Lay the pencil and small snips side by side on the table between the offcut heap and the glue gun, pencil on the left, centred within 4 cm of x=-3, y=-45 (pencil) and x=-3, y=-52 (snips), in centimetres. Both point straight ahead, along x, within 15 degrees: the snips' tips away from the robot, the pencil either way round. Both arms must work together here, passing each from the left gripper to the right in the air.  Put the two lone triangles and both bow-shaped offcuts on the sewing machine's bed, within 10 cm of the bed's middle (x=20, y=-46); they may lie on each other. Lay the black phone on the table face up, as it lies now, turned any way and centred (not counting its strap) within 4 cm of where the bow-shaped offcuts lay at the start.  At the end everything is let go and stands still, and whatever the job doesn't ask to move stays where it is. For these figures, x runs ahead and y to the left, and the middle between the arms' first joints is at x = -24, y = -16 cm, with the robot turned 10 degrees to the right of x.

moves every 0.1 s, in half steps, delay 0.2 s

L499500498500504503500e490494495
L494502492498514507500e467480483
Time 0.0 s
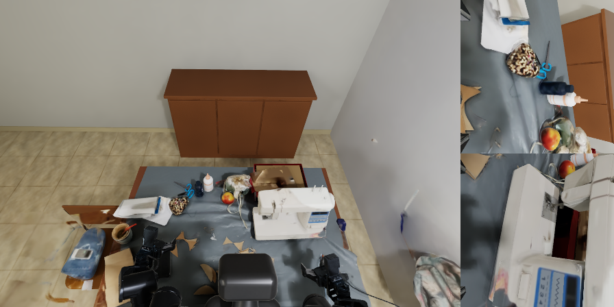C549 R592777335479556580597499526107e583751213 L426776361519557580597503474107e425769246

L490504485498526513500e437458469
L488506476496538517500e411434460
L494504468491548518500e395412463
L502500462490556516500e389394474
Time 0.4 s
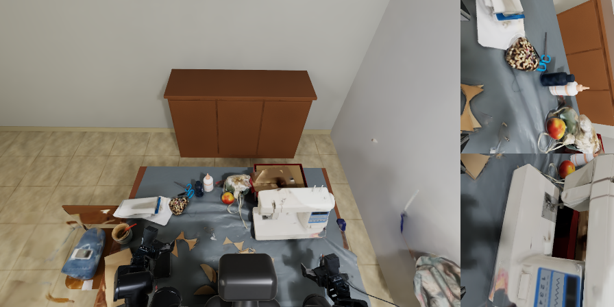C549 R592777335479556580597499526107e583751213 L426775359533560573587510452107e413759243

L516492460490560513500e392382490
L527490458489560512500e403380509
L537484460490560506500e418390528
L540484466488554502500e436406536
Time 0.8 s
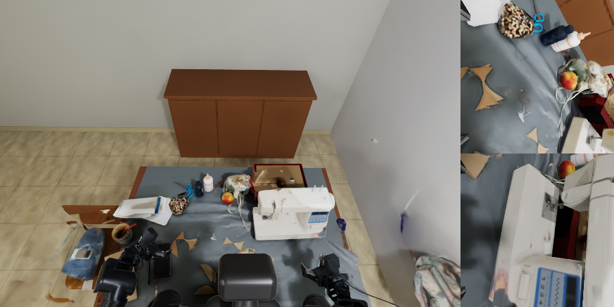C549 R592777335479556580597499526107e583751213 L431772353553566554562513423107e396742241

L532488476493540501500e456430535
L521492485496524501500e475458524
L508500491497510500500e489482509
hold
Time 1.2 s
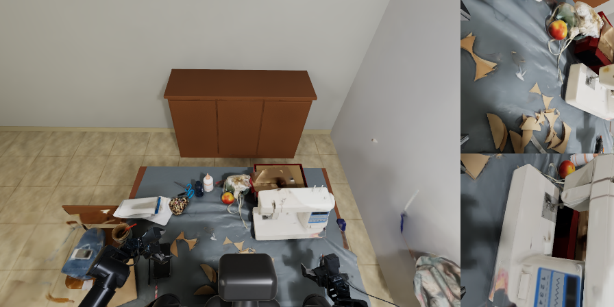C549 R592777335479556580597499526107e583751213 L438769348565568533537509407107e386728246

hold
hold
hold
L500502500e498496504
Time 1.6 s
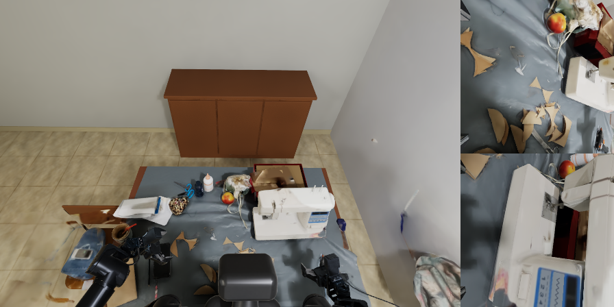C549 R592777335479556580597499526107e583751213 L438769347566568532536509407107e384725248

L498510501497504500500e492488515
L495520504493510501500e483478530
L492532506489514499500e479468547
L491542508489518499500e477458559
L487552509487520500500e477452572
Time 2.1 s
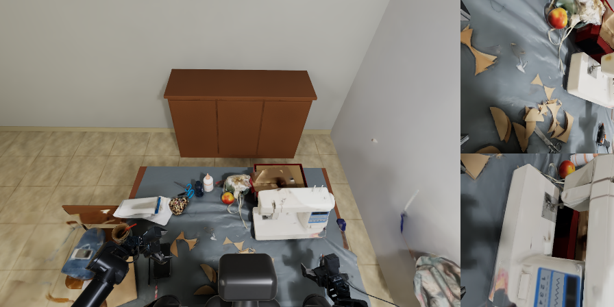C549 R592777335479556580597499526107e583751213 L438772348568569525530505405107e382721253

L484558509484522500500e480450588
L479562513484524500500e488452600
L476564515485524505500e497456610
L474564519487526506500e509460618
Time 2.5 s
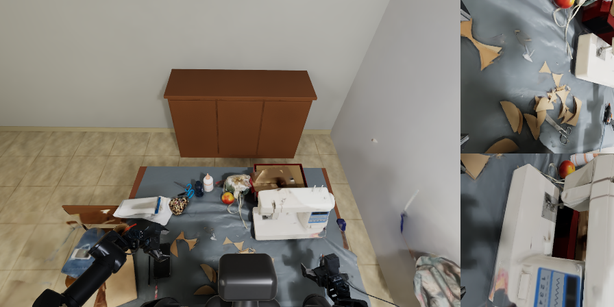C549 R592777335479556580597499526107e583751213 L435783352572570506512496401107e379712273

L480560523491528505500e521470627
L482558528494528508500e532478627
L485552534497530508500e545488624
L496546538501534507500e556500621
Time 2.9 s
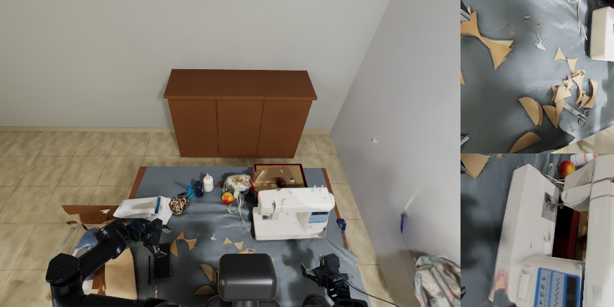C549 R592777335479556580597499526107e583751213 L432793358569572489492492401107e384706296

L504544536502534509500e565510610
L517536535504536507500e569516599
L526528533507536505500e570522585
L532524531508534503500e568524571
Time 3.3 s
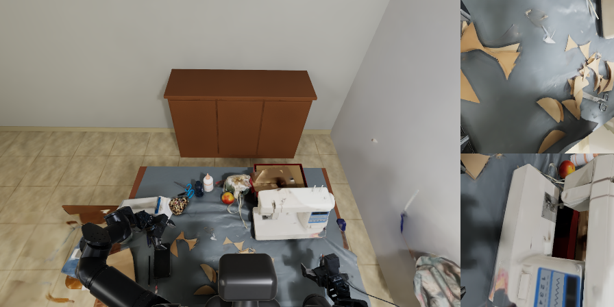C549 R592777335479556580597499526107e583751213 L434799365563574476471494404107e394706315

L534518524507530502500e561524556
L532514520507526502500e552522542
L526512512506520500500e540516529
L516508507503512500500e526510518
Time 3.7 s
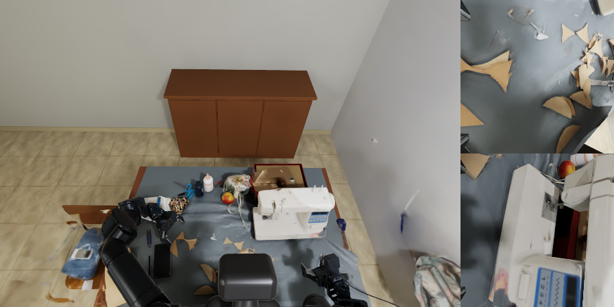C549 R592777335479556580597499526107e583751213 L441802371556577468451499413107e405710327

L503506500e510504505
hold
hold
hold
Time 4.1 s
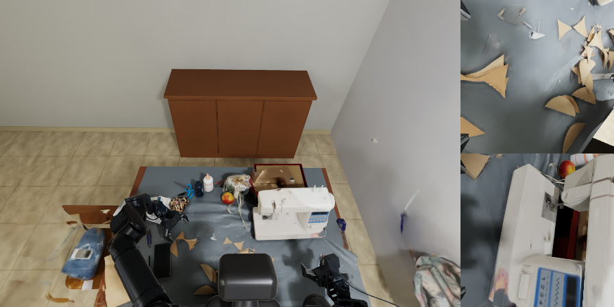C549 R592777335479556580597499526107e583751213 L443803372554577466446500416107e409712330

hold
L506516495500500500460
L512532490500500500460
L518540484500502500463
L518540484500504500482
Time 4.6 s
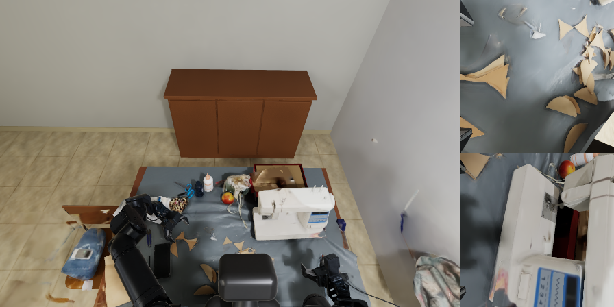C549 R592777335479556580597499526107e583751213 L444807371554577467447501415074e411715331

L511538491499502498494
L505540496
L502532499
L503520497
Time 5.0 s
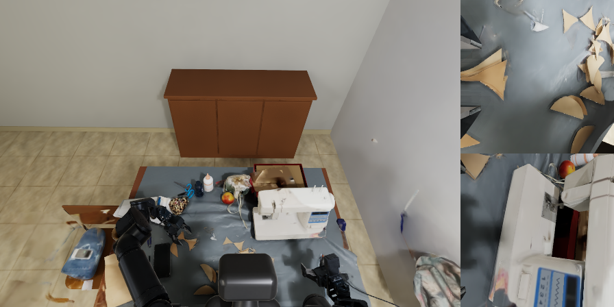C549 R592777335479556580597499526107e583751213 L446813370554577466446501416062e413719331

L503506500500500500460
L503502500500500500460
L504500502500500500460
L501500502500500500467
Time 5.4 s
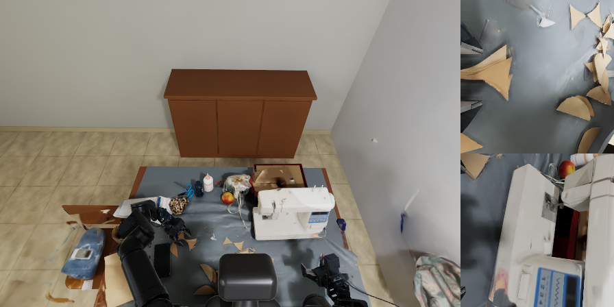C549 R592777335479556580597499526107e583751213 L446815369554577465445501416033e414723331

L500500500501500502479
L502500499498500501492
L499500498498498501495e503506500
L500502500500498500495
